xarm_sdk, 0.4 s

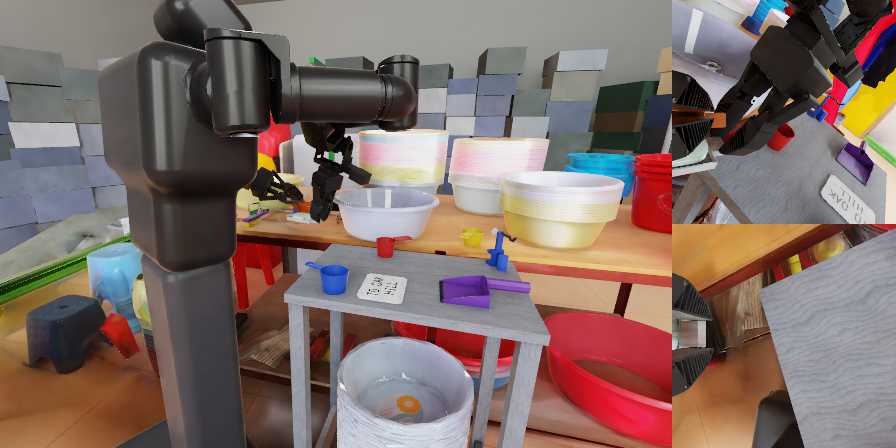R 383 23 98, -4 25 -97, -98 -17 0, 24. L 353 86 153, 57 -74 -35, -64 -13 -76, 5. Camera -275 -706 360, 68 68 -28, 71 -71 0
right.set_servo_cartesian([383.4, 23.3, 97.9, -179.9, 15.0, -80.0])
right.set_gripper_position(213)
left.set_servo_cartesian([352.9, 85.7, 153.4, -114.8, -33.0, -128.1])
left.set_gripper_position(46)

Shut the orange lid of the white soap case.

right.set_servo_cartesian([383.1, 24.2, 98.2, -180.0, 15.1, -79.9])
right.set_gripper_position(0)
left.set_servo_cartesian([334.4, 82.6, 133.2, -103.0, -20.0, -132.6])
left.set_gripper_position(0)
